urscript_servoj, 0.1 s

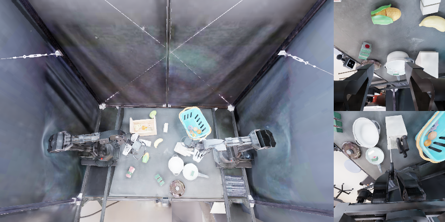R joints 5 -19 23 0 85 34, -31 -215 216, 0 -1 -100, 88 -47 0, 11. L joints 13 -32 45 153 -52 -130, -9 185 197, -24 -52 -82, 91 -42 0, 45. Camera -231 10 1258, 44 -1 -90, 1 -100 1
servoj([0.0872, -0.3267, 0.4047, -0.0083, 1.4819, 0.5901]) # right
rq_move(212) # right
servoj([0.2287, -0.5535, 0.7800, 2.6687, -0.9040, -2.2686]) # left
rq_move(76) # left

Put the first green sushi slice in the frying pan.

rq_move(255) # right
servoj([0.2711, -0.5746, 0.7834, 2.6508, -0.9323, -2.2252]) # left
rq_move(79) # left
